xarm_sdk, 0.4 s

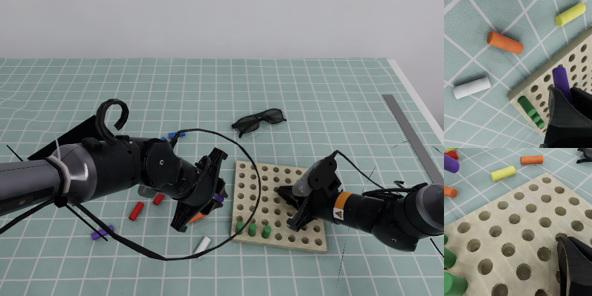R 331 -113 25, 58 60 -55, 72 -70 -1, 0. L 288 27 83, 26 -44 -86, 73 -49 47, 12. Camera 25 32 554, 63 -2 -78, -2 -100 2
right.set_servo_cartesian([331.3, -113.4, 25.3, -179.3, -56.4, 45.1])
right.set_gripper_position(0)
left.set_servo_cartesian([287.9, 26.9, 82.8, 151.3, 11.1, 49.9])
left.set_gripper_position(98)

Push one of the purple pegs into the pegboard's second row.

right.set_servo_cartesian([329.4, -114.5, 21.5, -179.0, -54.9, 44.9])
left.set_servo_cartesian([279.9, -30.3, 84.9, 165.6, 25.6, 62.9])
left.set_gripper_position(0)
